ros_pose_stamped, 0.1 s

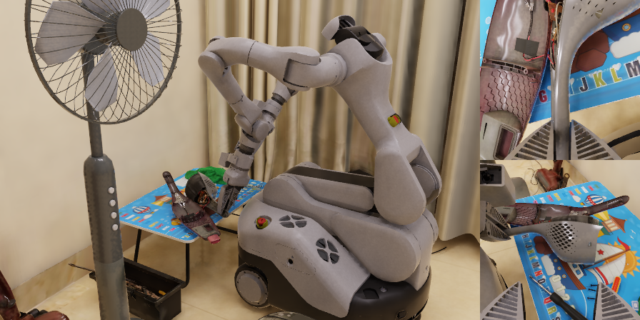R 457 -74 198, 21 64 -74, 95 -30 0, 79. L 381 166 48, 23 28 -93, -15 -94 -32, 15. Camera -689 1515 875, 56 -76 -34, -81 -59 0
right_pose: {position: {x: 0.4570, y: -0.0744, z: 0.1975}, orientation: {x: -0.753, y: -0.551, z: -0.291, w: 0.211}}
right_gripper: {position: 0.0790}
left_pose: {position: {x: 0.3808, y: 0.1659, z: 0.0477}, orientation: {x: -0.979, y: 0.094, z: -0.101, w: 0.151}}
left_gripper: {position: 0.0155}

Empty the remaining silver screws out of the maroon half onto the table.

right_pose: {position: {x: 0.4569, y: -0.0746, z: 0.1974}, orientation: {x: -0.754, y: -0.551, z: -0.290, w: 0.211}}
right_gripper: {position: 0.0805}
left_pose: {position: {x: 0.3808, y: 0.1637, z: 0.0442}, orientation: {x: -0.979, y: 0.087, z: -0.112, w: 0.146}}
left_gripper: {position: 0.0000}
